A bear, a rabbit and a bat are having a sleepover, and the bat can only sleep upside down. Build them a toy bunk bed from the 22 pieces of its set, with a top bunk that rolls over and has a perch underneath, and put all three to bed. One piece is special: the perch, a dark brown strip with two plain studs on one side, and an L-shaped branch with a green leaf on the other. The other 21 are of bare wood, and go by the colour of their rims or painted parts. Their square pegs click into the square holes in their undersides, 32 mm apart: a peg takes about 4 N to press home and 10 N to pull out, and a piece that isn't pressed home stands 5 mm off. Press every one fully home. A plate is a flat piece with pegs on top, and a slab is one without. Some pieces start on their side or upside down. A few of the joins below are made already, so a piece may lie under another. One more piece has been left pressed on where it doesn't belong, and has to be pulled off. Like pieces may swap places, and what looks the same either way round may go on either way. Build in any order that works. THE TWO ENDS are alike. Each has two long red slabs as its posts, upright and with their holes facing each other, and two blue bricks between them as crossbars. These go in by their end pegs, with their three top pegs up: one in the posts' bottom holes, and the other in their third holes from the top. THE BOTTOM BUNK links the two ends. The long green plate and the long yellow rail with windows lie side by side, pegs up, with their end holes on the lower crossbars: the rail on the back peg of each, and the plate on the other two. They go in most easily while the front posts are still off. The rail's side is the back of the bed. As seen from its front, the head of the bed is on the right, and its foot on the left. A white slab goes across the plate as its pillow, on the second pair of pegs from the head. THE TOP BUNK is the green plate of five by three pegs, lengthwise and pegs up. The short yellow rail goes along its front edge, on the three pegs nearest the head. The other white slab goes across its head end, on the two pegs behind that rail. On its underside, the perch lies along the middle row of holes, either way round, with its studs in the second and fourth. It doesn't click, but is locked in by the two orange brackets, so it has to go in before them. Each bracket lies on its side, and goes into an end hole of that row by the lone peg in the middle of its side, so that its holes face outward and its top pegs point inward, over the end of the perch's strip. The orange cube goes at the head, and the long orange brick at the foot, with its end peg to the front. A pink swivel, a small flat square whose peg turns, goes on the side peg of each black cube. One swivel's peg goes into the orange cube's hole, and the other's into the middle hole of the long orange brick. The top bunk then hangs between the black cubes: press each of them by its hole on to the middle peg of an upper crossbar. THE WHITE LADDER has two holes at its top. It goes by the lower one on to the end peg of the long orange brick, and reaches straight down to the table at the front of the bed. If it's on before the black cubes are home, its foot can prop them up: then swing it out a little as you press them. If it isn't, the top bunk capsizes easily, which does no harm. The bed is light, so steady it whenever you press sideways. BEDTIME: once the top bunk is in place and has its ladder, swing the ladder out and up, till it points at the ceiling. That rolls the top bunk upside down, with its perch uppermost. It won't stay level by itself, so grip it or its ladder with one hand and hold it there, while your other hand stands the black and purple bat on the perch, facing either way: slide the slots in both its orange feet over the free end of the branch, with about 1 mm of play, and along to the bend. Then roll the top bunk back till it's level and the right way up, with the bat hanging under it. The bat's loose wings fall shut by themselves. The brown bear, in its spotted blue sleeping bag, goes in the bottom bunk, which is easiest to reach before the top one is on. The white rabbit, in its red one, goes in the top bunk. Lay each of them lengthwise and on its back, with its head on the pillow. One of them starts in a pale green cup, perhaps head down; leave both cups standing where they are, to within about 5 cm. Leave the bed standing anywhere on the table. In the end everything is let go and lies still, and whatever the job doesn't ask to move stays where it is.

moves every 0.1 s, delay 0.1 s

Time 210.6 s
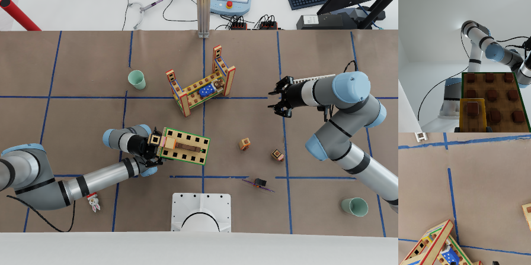C576 R569706331463590522494522403045 L480694277587457474521484596032

R584555555497498479500
R584555555497498479500
R583555555497498479500
R583554556497498479500
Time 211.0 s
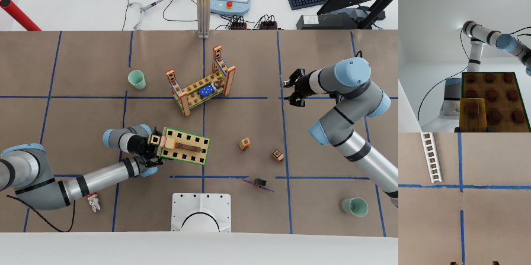C576 R589720344479596520500520402045 L480694277587457474521484596032

R582554555496498478500
R582554555496497478500
R582554555495497477500
R581553555495498476500
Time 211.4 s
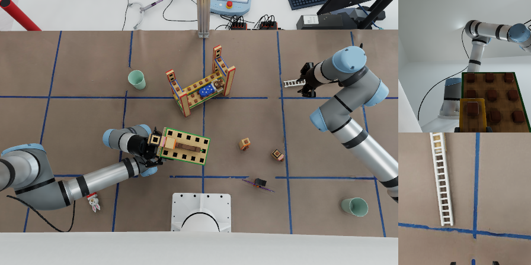C576 R609733358496599516504517401045 L480694277587457474521484596032

R581553554494498475500
R580552554494498474500
R576549551493498474500
R572546548493499475500
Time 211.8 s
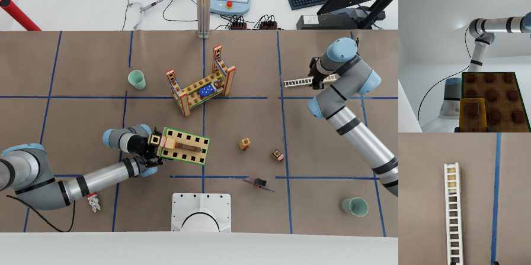C576 R629746371516598512509511401045 L480694277587457474521484596032

R561538540494499478500
R550531533495499481500
R535521524496499486500
R523514516497499490500
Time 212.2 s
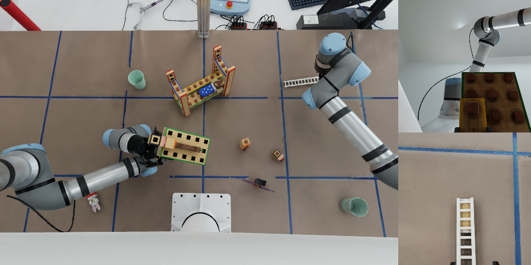C576 R644756381534594507511503401045 L480694277587457474521484596032

R513508509498499494500
R506505505499500497500
R502503502
hold
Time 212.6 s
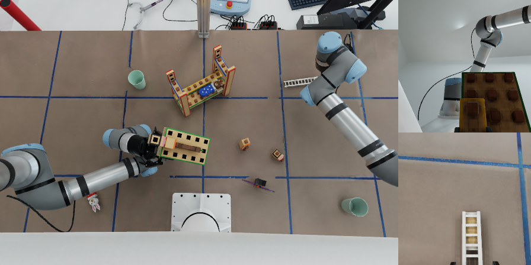C576 R649759384540592505511501401045 L480694277587457474521484596032

hold
hold
R498500501
R498500501
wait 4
R501501500
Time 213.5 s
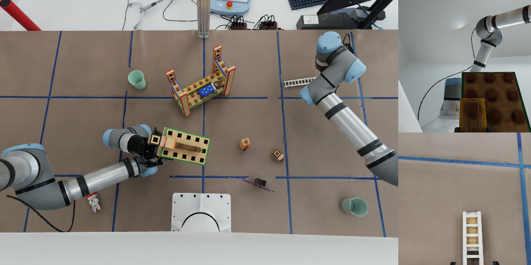C576 R649759384540592505511501401045 L480694277587457474521484596032

R502502500
R509507501
R514511501
R521519502500499500500
R526526502
R526530502
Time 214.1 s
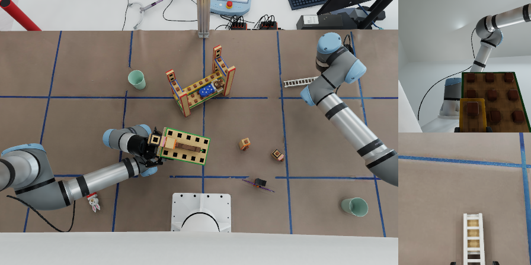C576 R651762384540592505512501401045 L480694277587457474521484596032

R525533502
R520530502
R516528501
R511520500
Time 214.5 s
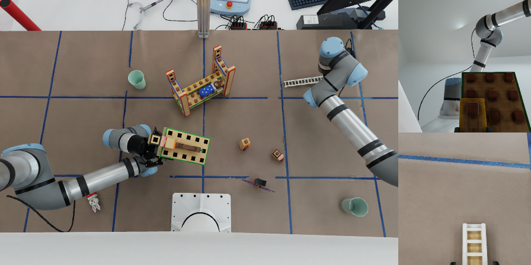C576 R657769385540592506512501401045 L480694277587457474521484596032

R507514501
R504508500500500500492
R503505500500500500492
R502503500500500500460
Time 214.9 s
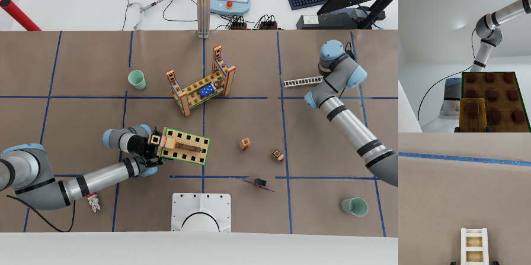C576 R659773385540592506512501401045 L480694277587457474521484596032

R501502500500500500460
R501501500500500500461
R500500500500500500463
R500498500500500500468
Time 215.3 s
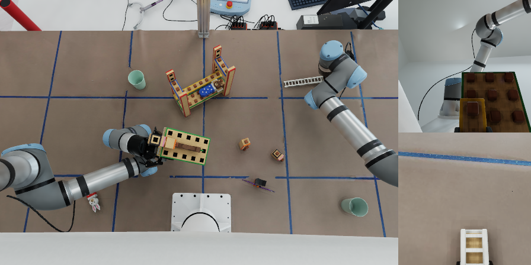C576 R659774385540592506512501401032 L480694277587457474521484596032

R500496500500500500468
R500487500500500500468
R500478500
R501470500
R503465499
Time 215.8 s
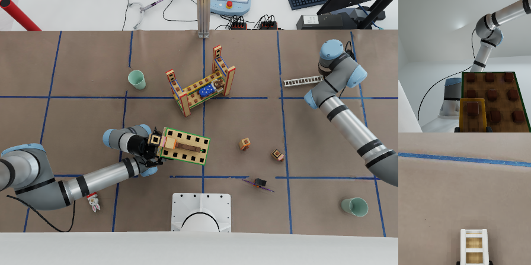C576 R659771385540591506513501401032 L480694277587457474521484596032

R503470499
R503476499
R502484499
R502490499
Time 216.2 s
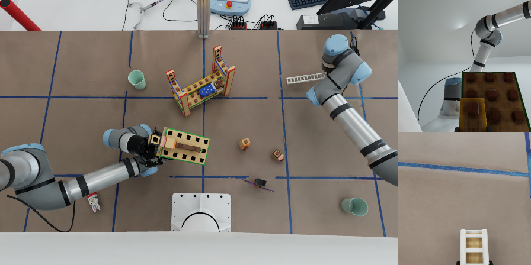C576 R659764385540591506513501401032 L480694277587457474521484596032

R502494499
R502497499
R502498499
R502499500
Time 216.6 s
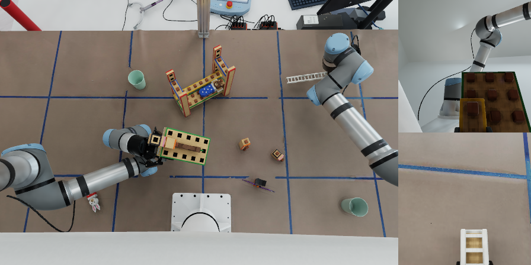C576 R659763385540591506512501401032 L480694277587457474521484596032

R502499500
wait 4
R499500499
R497499498
R489496491
R480492484501498500490
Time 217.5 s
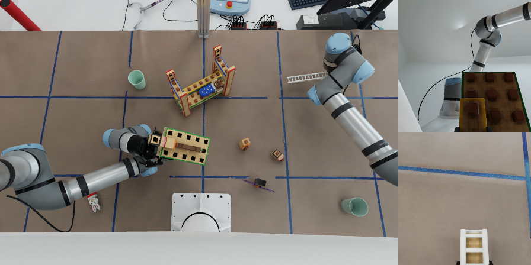C576 R659762385540592506512501401032 L480694277587457474521484596032

R462488470502497501490
R448485459502495501490
R432483447503494502490
R421482439503493502490
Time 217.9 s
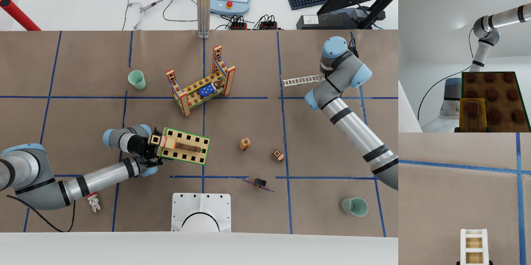C576 R652759379539592508514502401032 L480694277587457474521484596032

R414482433503493502490
R410482430503493502490
R408482428502494502490
R407482427501494502490
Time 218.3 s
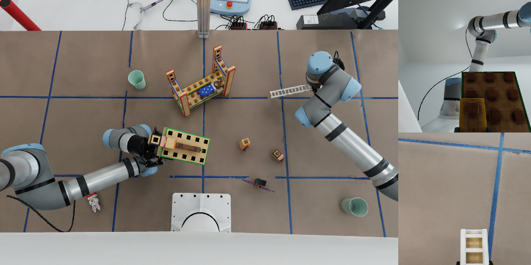C576 R632755364537592512520505402032 L480694277587457474521484596032

R406482426501494502490
R406483426500494502490
R407482425500495502490
R407481425499495501490
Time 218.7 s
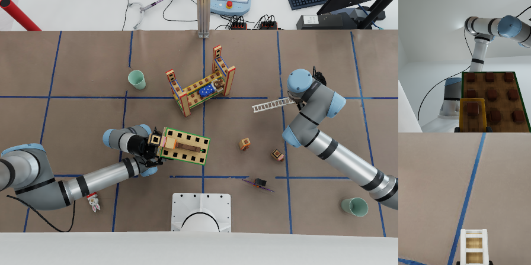C576 R609751347535592515525506403032 L480694277587457474521484596032

R407480425498495501490
R407479424498495501490
R408477424497496501490
R409476423497496501490
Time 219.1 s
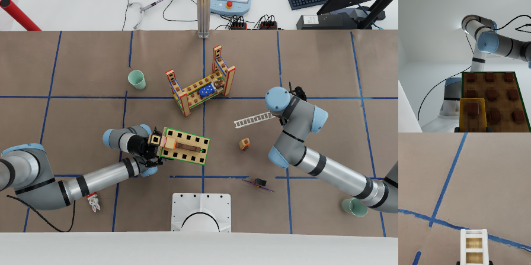C576 R587746329534593515529505404032 L480694277587457474521484596032

R414478425496497501490
R418479427496497501490
R429489435496497501490
R439498443496498500490
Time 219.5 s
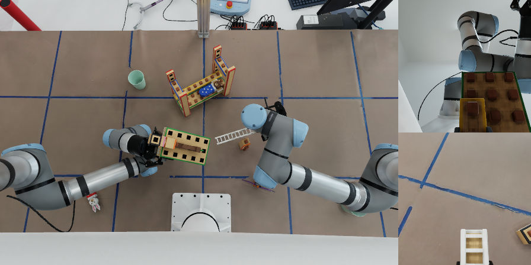C576 R566741312533594513531502405032 L480694277587457474521484596032

R457509459497498500490
R471517473
R484518485
R491516492
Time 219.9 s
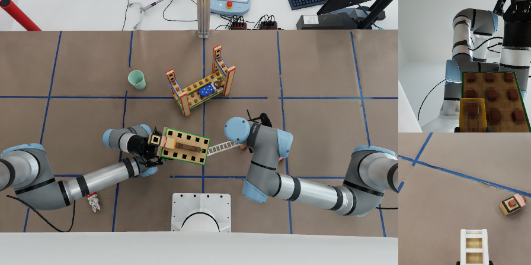C576 R554742301533594511533500406032 L480694277587457474521484596032

R494511496
R497507498
R498505498
R499503499
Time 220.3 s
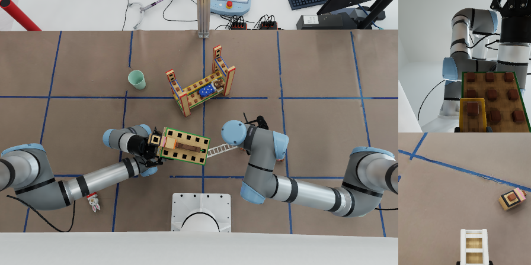C576 R553745300532594511533499406032 L480694277587457474521484596032

R499502499
R499502499
R499502499
R499502499
R499502499
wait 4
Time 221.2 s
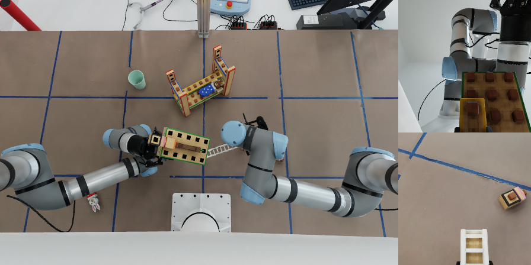C576 R552745300532594511533499406032 L480694277587457474521484596032

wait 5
R500501500
R500502500501500501490
R500503501
R500504501
R500504500
R500503500
R500503500
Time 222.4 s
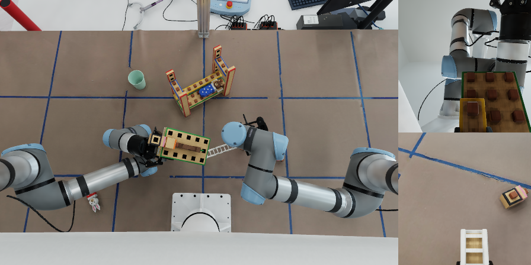C576 R552746300532594511533500406032 L480694277587457474521484596032

R500502500
R500503500
R500503500
R500504500
